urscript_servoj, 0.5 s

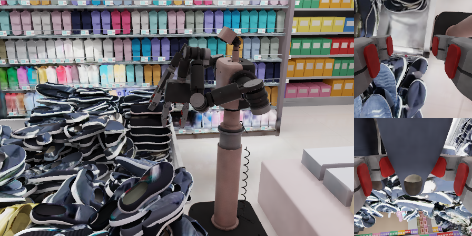R joints -15 118 -158 74 35 -107 83, 504 -52 413, 51 8 -86, 0 100 9, 39. L joints -158 -101 125 -105 -60 137 0, 383 190 397, 14 -22 -96, -99 -8 -13, 84. Camera 525 1774 1015, -10 -93 -34, -99 10 0
servoj([-0.2543, 2.0552, -2.7502, 1.2885, 0.6193, -1.8750, 1.4429]) # right
rq_move(160) # right
servoj([-2.7635, -1.7626, 2.1886, -1.8400, -1.0514, 2.3946, -0.0037]) # left
rq_move(52) # left

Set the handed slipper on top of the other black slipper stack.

servoj([-0.3186, 2.0966, -2.8011, 1.1964, 0.5318, -1.8417, 1.4037]) # right
rq_move(249) # right
rq_move(48) # left
